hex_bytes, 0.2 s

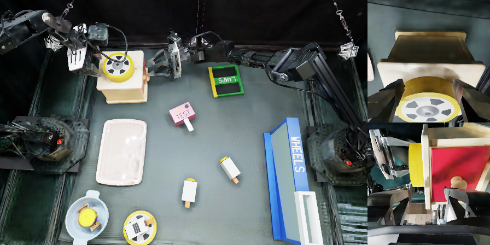R -122 678 457, -96 2 -28, 2 100 -2, 47. L -281 642 448, 34 94 4, -7 -2 100, 60. Camera 784, -1 93 36, 100 1 0

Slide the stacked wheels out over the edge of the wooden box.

7C37AA76E8008008004207A47FD83E8008008000DF
